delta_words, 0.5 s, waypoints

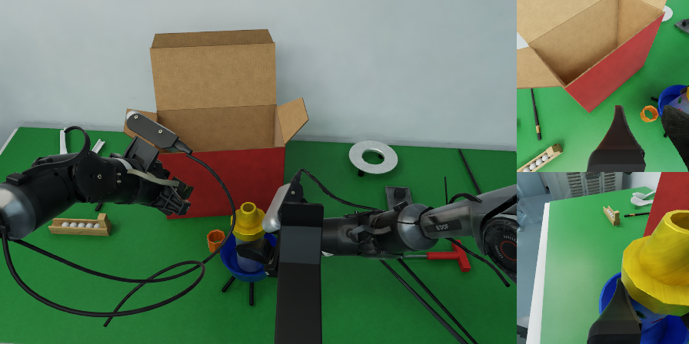R -12 632 483, -83 45 32, 36 0 93, 47. L -132 541 520, 38 68 63, 80 11 -59, 44. Camera 752, 0 70 71, 100 0 0

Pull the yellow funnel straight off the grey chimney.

R left 5 near 4 tipaway 1 ccw 1 tipleft 1 close 45 L right 43 down 1 near 37 tipnear 5 cw 23 tipright 1 open 6
